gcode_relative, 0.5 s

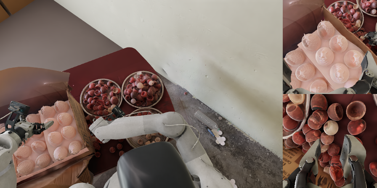R 376 184 60, 36 1 -93, -71 -64 -28, 35. L 360 439 342, 75 -30 -58, -39 -92 -2, 126. Camera 43 17 1169, 42 -3 -91, -9 -100 -1

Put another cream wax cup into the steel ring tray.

T1 G91 G1 X5.9 Y-0.7 Z-14.4 A0.1 B-0.2 C0.1 S34.2
